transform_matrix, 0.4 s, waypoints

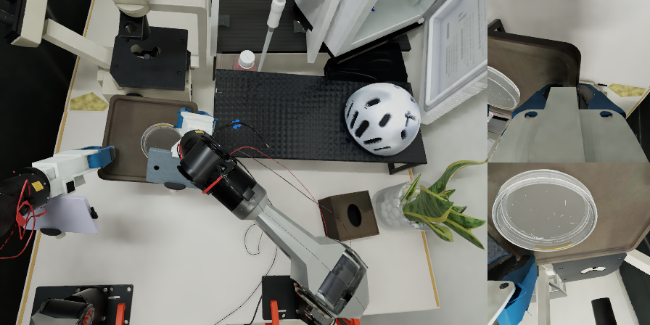R 428 22 197, 55 9 -83, 10 98 17, 12. L 339 210 200, 44 -26 -86, 6 96 -26, 12. Camera 152 -5 854, 24 -13 -96, -3 -99 13
right matrix: -0.829 0.097 0.551 0.428 0.174 0.981 0.089 0.022 -0.532 0.170 -0.830 0.197; gripper: 0.012
left matrix: -0.899 0.056 0.435 0.339 -0.065 0.964 -0.258 0.210 -0.434 -0.260 -0.863 0.200; gripper: 0.012

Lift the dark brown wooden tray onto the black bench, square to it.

right matrix: -0.801 0.085 0.592 0.432 0.184 0.977 0.109 0.018 -0.569 0.196 -0.799 0.228; gripper: 0.000
left matrix: -0.870 0.089 0.485 0.344 -0.056 0.959 -0.278 0.203 -0.490 -0.269 -0.830 0.224; gripper: 0.000
